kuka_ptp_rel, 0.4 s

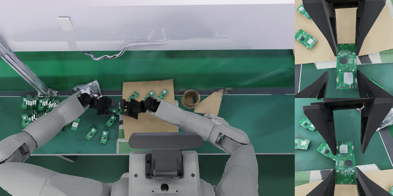R joints -37 -25 72 91 -26 -27 28, 461 192 75, 4 79 -62, 100 -5 -1, 31. L joints 45 66 -79 -97 24 1 47, 470 239 75, 1 -66 -76, -100 5 -7, 46. Camera 32 43 1345, 37 1 -93, 1 -100 0

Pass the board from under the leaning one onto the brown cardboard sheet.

R: PTP_REL {A1 0.02, A2 -0.06, A3 0.04, A4 0.01, A5 -0.09, A6 0.08, A7 0.22}
R: GRIP(17.8)
L: PTP_REL {A1 0.00, A2 0.12, A3 0.18, A4 0.12, A5 0.34, A6 0.14, A7 0.38}
L: GRIP(48.1)
